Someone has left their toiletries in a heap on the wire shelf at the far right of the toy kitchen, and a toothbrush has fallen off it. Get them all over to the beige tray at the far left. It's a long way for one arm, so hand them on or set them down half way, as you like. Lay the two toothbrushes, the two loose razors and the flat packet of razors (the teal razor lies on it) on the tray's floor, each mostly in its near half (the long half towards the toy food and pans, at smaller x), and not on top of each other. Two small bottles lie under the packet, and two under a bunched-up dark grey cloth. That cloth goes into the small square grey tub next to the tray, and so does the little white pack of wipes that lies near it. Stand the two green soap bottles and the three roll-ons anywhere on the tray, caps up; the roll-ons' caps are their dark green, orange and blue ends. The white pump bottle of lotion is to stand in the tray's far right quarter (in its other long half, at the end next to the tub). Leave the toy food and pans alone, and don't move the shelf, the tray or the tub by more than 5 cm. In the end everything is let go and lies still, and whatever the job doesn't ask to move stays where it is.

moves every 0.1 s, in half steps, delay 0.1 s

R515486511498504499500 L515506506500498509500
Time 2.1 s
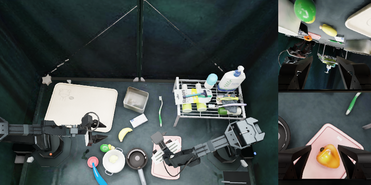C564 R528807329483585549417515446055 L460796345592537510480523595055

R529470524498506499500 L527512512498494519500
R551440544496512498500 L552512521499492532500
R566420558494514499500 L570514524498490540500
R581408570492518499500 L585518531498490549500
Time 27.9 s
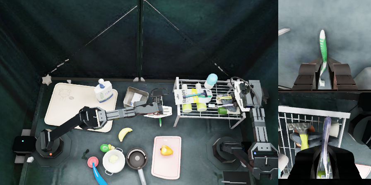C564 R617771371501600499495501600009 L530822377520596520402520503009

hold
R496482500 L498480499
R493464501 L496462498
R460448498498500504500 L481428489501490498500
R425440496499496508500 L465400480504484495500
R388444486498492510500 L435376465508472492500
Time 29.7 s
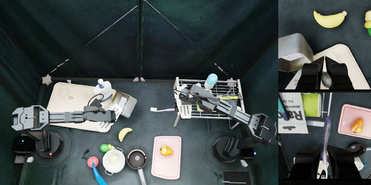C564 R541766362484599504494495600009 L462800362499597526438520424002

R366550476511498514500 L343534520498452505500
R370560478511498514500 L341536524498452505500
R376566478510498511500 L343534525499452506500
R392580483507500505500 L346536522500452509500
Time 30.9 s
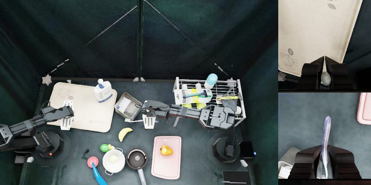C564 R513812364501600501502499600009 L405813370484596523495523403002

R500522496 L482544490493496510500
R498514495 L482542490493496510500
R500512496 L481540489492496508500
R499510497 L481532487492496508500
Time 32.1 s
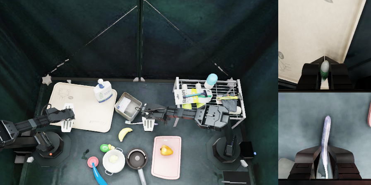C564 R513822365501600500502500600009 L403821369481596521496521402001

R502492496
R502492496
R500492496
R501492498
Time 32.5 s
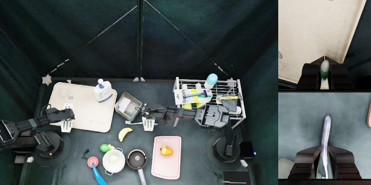C564 R513822364501600500502500600009 L403821369480596521496520402001

R500492500
R498492499
R496492500
R496492500
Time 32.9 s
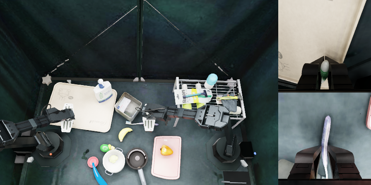C564 R513822364502600499502501600009 L403821369480596520496520402001

R497494503
R497496503
R497498501
R496498500
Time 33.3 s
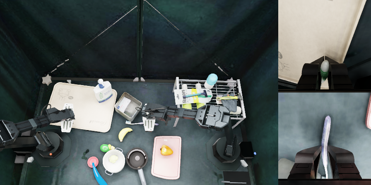C564 R513822364501600500502500600009 L403821369480596520496520402001

R497498501
R497498501502500501516
R499498502502500501516
R500498500500500500511
hold
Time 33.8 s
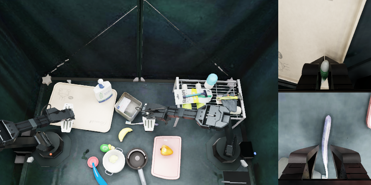C564 R513821364501600500502500600024 L403821369480596520496520402001

hold
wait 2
R498478499
R497456501
R492414503500500500500
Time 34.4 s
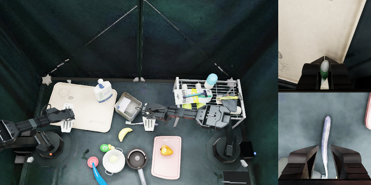C564 R513820364502600500502500600025 L403821369480596520496520402001

R490390502501498498500
R498366504500498496500
R507354505501498494500
R533354510500496496500
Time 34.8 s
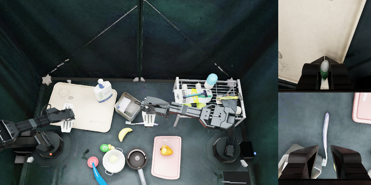C564 R513801365504600499501501600025 L403821369480596520496520402001

R554360515
R582378523500496500500
R603394530
R619414533501496503500
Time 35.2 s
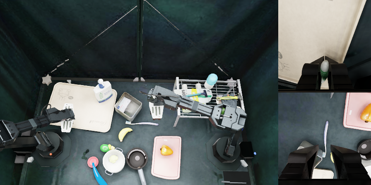C564 R523777366505600499498501600025 L403821369480596520496520402001

R631436529
R638452528499496502500
R639462526
R642472525498498499500
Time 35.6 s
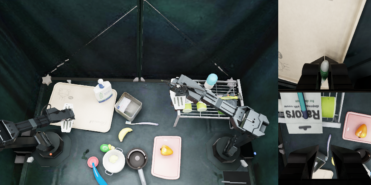C564 R546763371501600501494500600025 L403821369480596520496520402001

R644482524
R645492522496498498500
R646500520
R646506520
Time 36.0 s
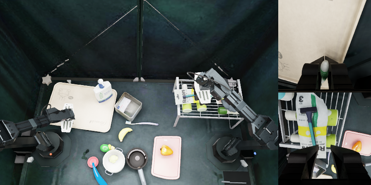C564 R572757376500600502492498600025 L403821369480596520496520402001

R644512520495502498500
R631514520495502498500
R620516520495502498500
R604518517495500498500
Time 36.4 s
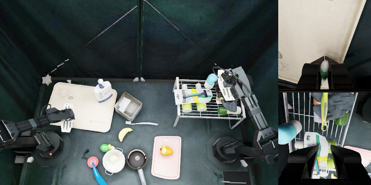C564 R597756379499600503491497600025 L403821369480596520496520402001

R589522515495502498500
R566528514492502499500
R547534512494502499500
R525530509494500499500
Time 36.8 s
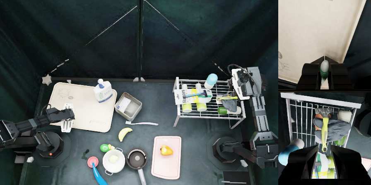C564 R612758380500600503491497600025 L403821369480596520496520402001

R510522507494500499500
R504516506494500499500
R501516507
R501516507494498499500
R501516507494498499500
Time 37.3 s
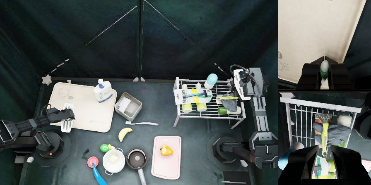C564 R614759380500600503491497600025 L403821369480596520496520402001

R501514507
R501510503
R501504503
hold
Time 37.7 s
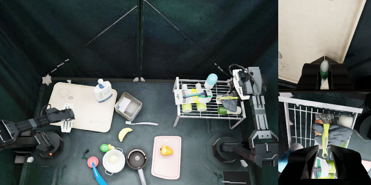C564 R614761381500600500491500600025 L403821369480596520496520402001

hold
hold
hold
hold
R501516498501500498507 L500500500500500500535
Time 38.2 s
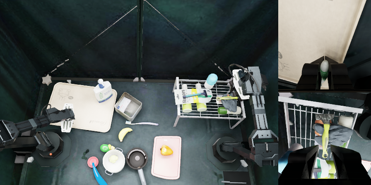C564 R614761381500600500491500600025 L403821369480596520496520402001

R502534496500500500507 L500500500500500500535
R501544494 L500500500500500500523
R501546494 L500500500500500500505
R500536496 L502476501
